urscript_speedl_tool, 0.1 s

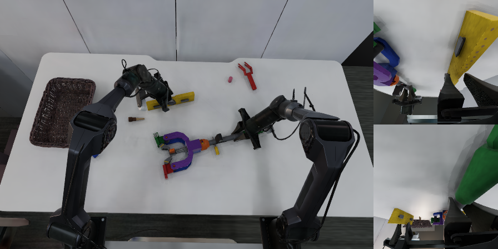R 220 882 348, -52 85 -13, 27 2 -96, 21. L -42 845 497, 48 87 12, -25 1 97, 37. Camera 903, 2 91 41, 100 -3 0

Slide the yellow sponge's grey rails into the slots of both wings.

speedl(in_tool([0.000, 0.000, 0.000, 0.00, 0.00, 0.00]), a=5) # right
rq_move(255) # right
speedl(in_tool([0.001, -0.002, 0.003, 0.06, 0.04, 0.03]), a=5) # left
rq_move(160) # left
